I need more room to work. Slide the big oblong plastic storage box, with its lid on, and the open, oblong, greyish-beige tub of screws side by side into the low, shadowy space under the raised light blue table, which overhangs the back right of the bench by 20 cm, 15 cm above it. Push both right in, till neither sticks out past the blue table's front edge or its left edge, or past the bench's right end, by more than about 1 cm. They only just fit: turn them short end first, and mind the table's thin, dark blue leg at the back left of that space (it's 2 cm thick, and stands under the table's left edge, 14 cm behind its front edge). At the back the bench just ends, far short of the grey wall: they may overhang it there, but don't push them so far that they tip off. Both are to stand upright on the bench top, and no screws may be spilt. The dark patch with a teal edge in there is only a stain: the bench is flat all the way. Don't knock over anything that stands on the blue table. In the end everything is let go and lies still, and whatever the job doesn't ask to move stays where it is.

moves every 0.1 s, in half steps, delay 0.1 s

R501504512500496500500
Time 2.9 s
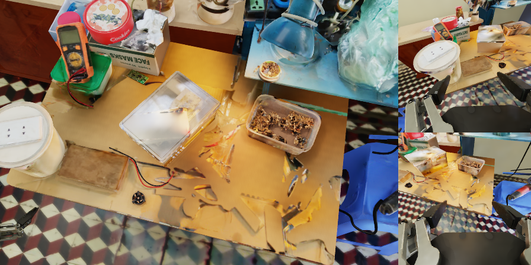C567 R562704255497560580600498505101e520664116 L399701294536558573588505453100e372657149

R504506524500492498500
R509514553499482496490e607510526
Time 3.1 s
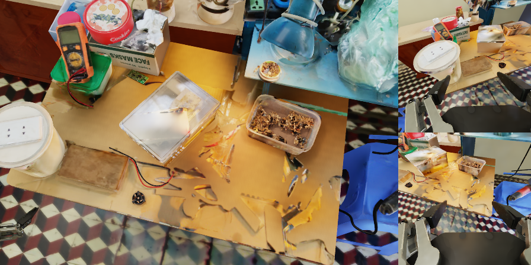C567 R562705257495560580600498508101e525664117 L399701294536558573588505453100e372657149

R510522578499472496490e647512547
R516530601497464495483
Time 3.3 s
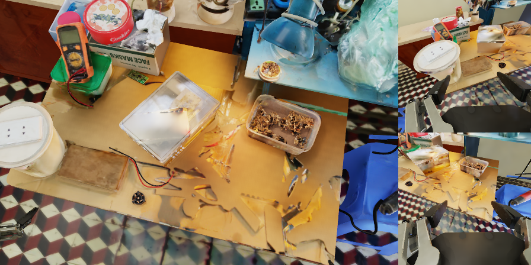C567 R562706264488560579598496518093e538666122 L399701294536558573588505453100e372657149

R520534617497460495488
R522534624498458492482
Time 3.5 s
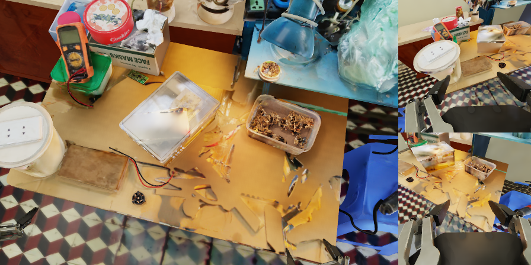C567 R564709276478561576594494532084e555667133 L399701294536558573588505453100e372657149

R524536624496458493488
R526538625496458493482e633472661
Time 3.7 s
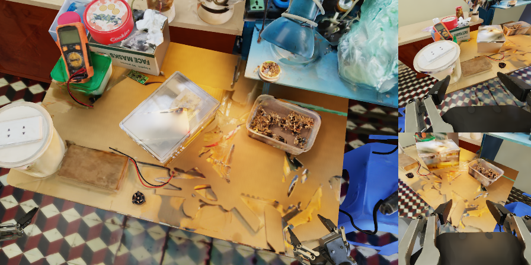C567 R565713288468563571588492547074e570666147 L399701294536558573588505453100e372657149

R528536625496460493488e601476673
R532540624494460493482
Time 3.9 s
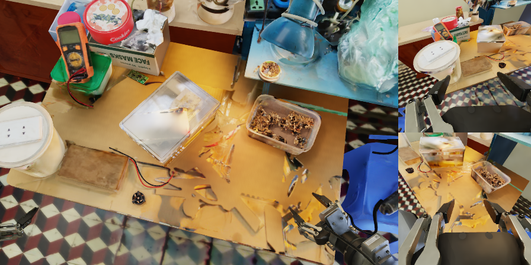C567 R567716300458564564579491560064e581665164 L399701294536558573588505453100e372657149

R531536628496460493487
R532528624498464492484
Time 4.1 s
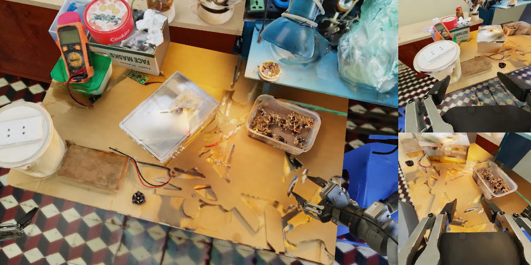C567 R569720312451566556568489573054e584665184 L399701294536558573588505453100e372657149

R526524615497468495489
R524518593497474497488
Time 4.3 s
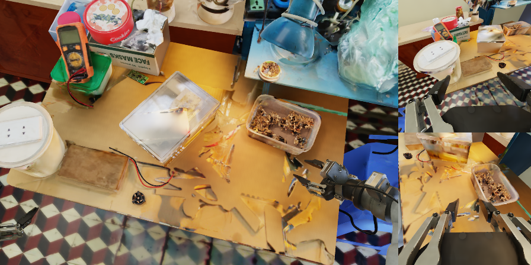C567 R570723323445568548557488581046e583665203 L399701294536558573588505453100e372657149

R523514577498480499493
R520512549498490499494
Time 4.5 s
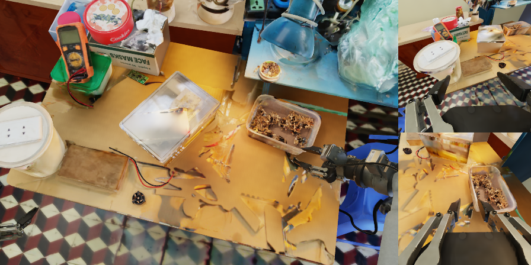C567 R572725331442569543550488586040e580662217 L399701294536558573588505453100e372657149

R512506532498496499500e492466560
R509506510e502478526
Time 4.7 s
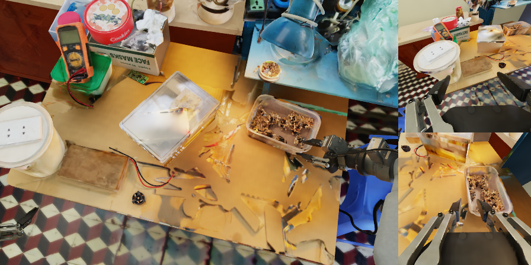C567 R573725334441569542548488587038e579659224 L399701294536558573588505453100e372657149

R503504503
hold
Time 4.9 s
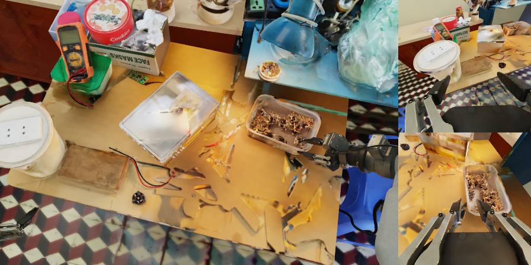C567 R574726334442570541548489587037e579658226 L399701294536558573588505453100e372657149

hold
hold
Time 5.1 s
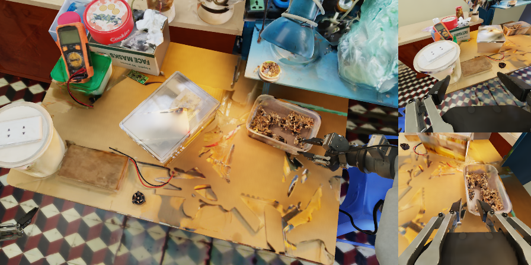C567 R573726335442570541548489587037e579658226 L399701294536558573588505453100e372657149

R493508506
R488518509
R479534513500498500500
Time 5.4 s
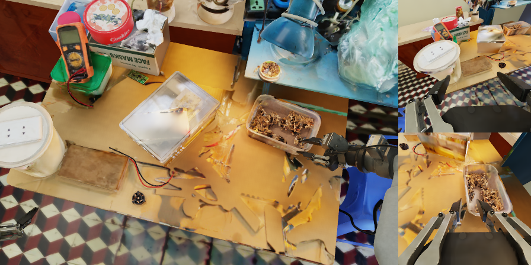C567 R572727335441570542548489587037e578659227 L399701294536558573588505453100e372657149

R473544517
R473544515500498500495
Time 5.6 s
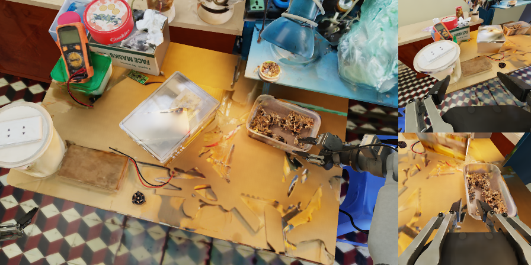C567 R569731337441569541547488587037e576659229 L399701294536558573588505453100e372657149

R478538511500498500495
R488528509500500500495
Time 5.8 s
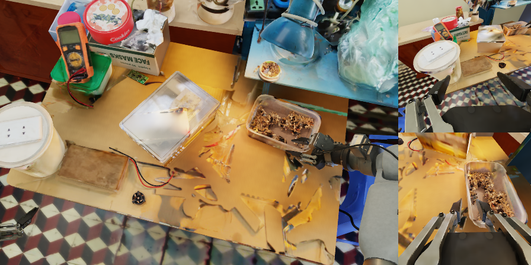C567 R567735338441569541546488588034e574660232 L399701294536558573588505453100e372657149

R492520508
R497510503500502500468e503492505
